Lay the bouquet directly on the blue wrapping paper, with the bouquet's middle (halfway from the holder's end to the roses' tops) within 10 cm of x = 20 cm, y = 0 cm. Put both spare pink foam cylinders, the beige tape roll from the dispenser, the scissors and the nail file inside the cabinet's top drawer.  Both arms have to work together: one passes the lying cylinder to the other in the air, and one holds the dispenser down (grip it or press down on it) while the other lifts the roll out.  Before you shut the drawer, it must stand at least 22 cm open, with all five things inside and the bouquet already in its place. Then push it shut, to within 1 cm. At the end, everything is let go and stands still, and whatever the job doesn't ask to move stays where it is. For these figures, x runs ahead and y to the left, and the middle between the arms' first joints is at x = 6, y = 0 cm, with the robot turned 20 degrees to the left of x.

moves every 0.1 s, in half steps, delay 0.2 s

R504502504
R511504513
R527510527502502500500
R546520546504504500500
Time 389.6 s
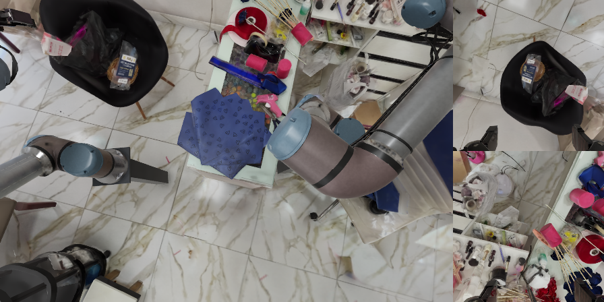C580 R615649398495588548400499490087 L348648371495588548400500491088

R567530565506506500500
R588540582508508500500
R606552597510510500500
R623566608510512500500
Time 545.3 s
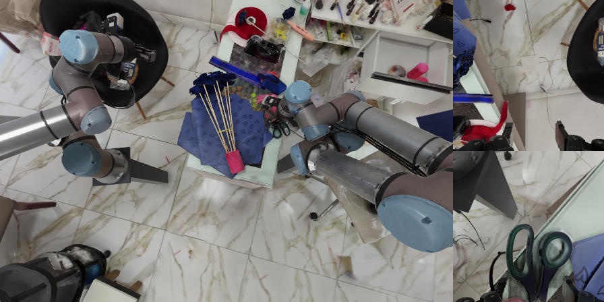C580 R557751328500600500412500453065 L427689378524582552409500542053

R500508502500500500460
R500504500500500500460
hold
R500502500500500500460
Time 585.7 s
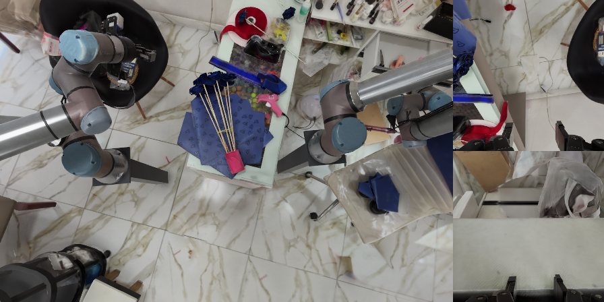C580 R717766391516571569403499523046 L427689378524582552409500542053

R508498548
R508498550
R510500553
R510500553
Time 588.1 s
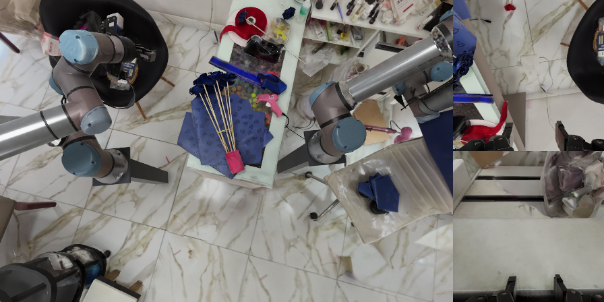C580 R726766425516571569403500523046 L427689378524582552409500542053

R506500548
R506500550
R506500552
R506500552
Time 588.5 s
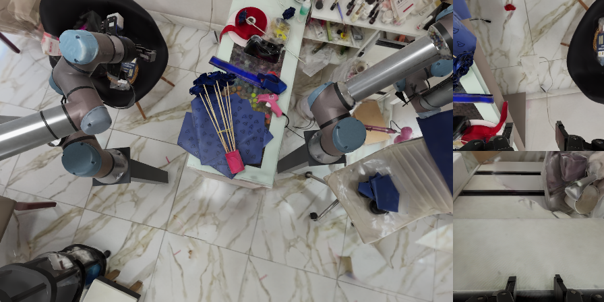C580 R727766429516571569403500523046 L427689378524582552409500542053

R508500552
R507500554
R506500548
R504498544
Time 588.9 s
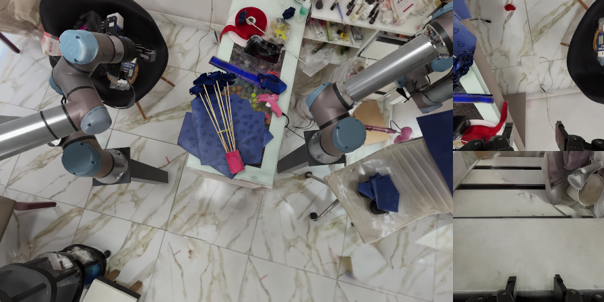C580 R728766436516571569403500522046 L427689378524582552409500542053

R502498540
R501498530
R499500522
R496494504500498500540
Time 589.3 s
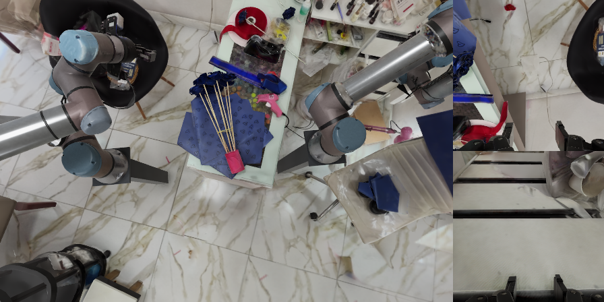C580 R729766439516571569403500523046 L427689378524582552409500542053

R492486490500498500540
R489480479500498500540
R489472469500500500540
R494474468500500500530
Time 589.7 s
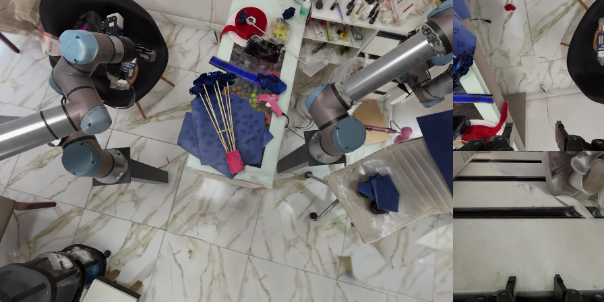C580 R728766440515571569402499522057 L427689378524582552409500542053

R492472466500500500515
R492472464
R492472464
R492470462
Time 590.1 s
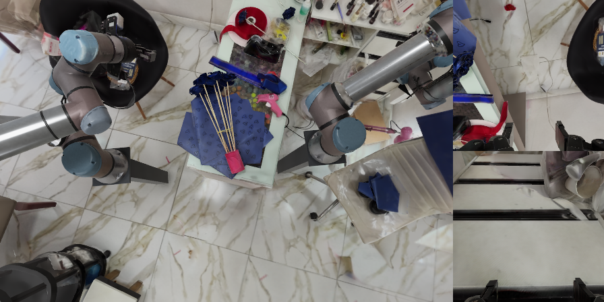C580 R727763436515571569402499522086 L427689378524582552409500542053

R492472466
R495478474
R497486484
R498490490
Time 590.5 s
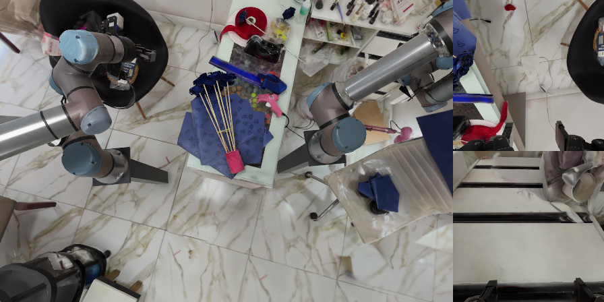C580 R726760431515571569402499522087 L427689378524582552409500542053

R500494496
R500496498
hold
hold
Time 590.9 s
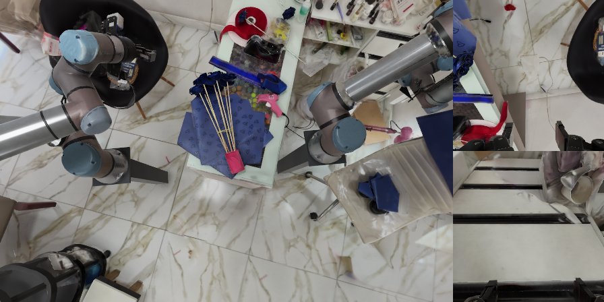C580 R726759430515571569402499522087 L427689378524582552409500542053

hold
hold
hold
hold
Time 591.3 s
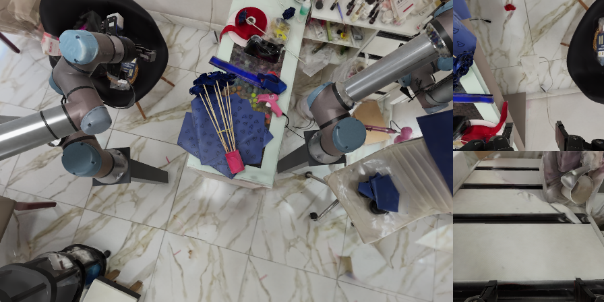C580 R726759430515571569402499522087 L427689378524582552409500542053

hold
hold
hold
hold
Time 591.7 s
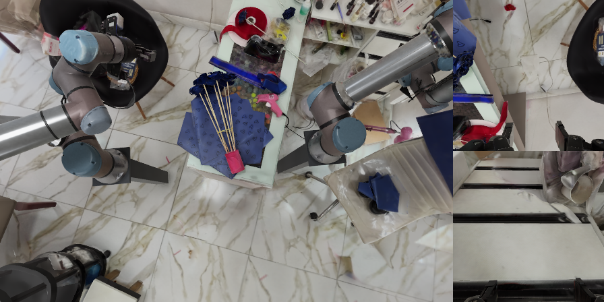C580 R726759430515571569402499522087 L427689378524582552409500542053

hold
hold
hold
hold
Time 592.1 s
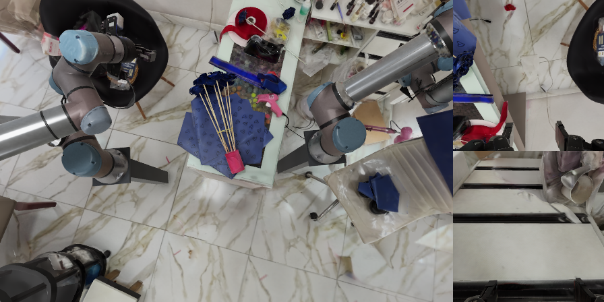C580 R726759430515571569402499522087 L427689378524582552409500542053

done
